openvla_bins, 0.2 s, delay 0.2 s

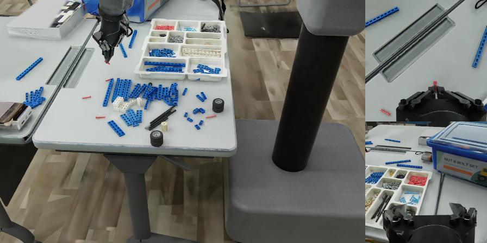R 121 -468 1255, -79 55 28, -17 -62 76, 88. L -222 -178 1022, -23 56 79, 72 -45 53, 3. Camera 568, 0 -77 -64

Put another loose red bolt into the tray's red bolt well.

128 128 128 128 128 128 255 128 128 128 128 128 128 0
